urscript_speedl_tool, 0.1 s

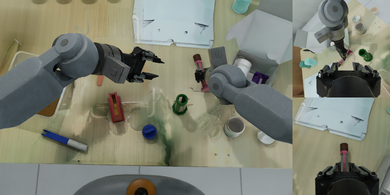R 189 1219 509, -11 88 47, 98 1 21, 20. L 35 990 420, 64 74 20, -39 54 -74, 40. Camera 1251, 0 95 32, 100 0 0

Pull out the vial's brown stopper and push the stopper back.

speedl(in_tool([-0.014, 0.002, 0.017, -0.01, -0.01, -0.03]), a=5) # right
rq_move(255) # right
speedl(in_tool([0.000, 0.000, 0.000, 0.00, 0.00, 0.00]), a=5) # left
rq_move(155) # left
